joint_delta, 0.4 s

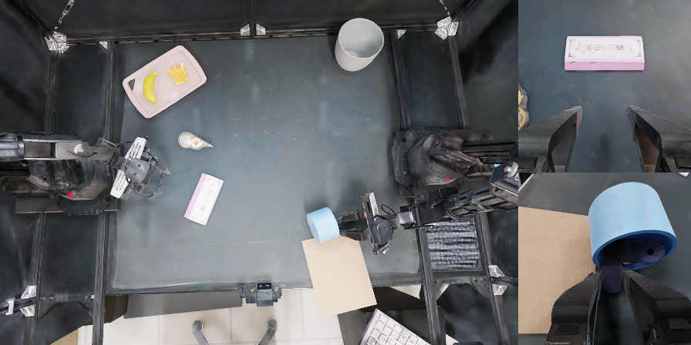R joints 63 15 69 -120 57 162, -162 -205 21, -8 87 -50, 96 19 19, 18. L joints 15 -37 78 -50 26 79, -28 255 67, -24 -56 -79, -92 40 0, 47. Camera -175 12 897, 19 -1 -98, -4 -100 0

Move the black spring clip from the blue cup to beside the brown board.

R499528505502490508511 L500500500500500500499
